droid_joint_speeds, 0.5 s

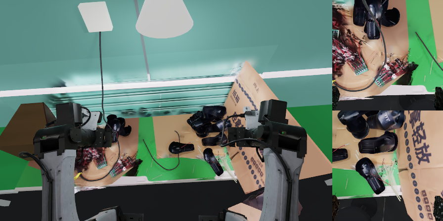R joints -14 78 98 -85 -6 -12, 274 -278 303, 45 0 -89, -2 -100 -1, 94. L joints 13 76 99 -85 5 10, 269 277 310, 46 2 -89, 2 -100 -1, 94. Camera -17 -23 865, 60 6 -80, 3 -100 -5

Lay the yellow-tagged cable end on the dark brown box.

[0.00, 0.00, 0.00, 0.00, 0.00, 0.00, 0.00, -0.08, -0.38, -0.86, 0.47, -0.44, -1.24, 0.25]
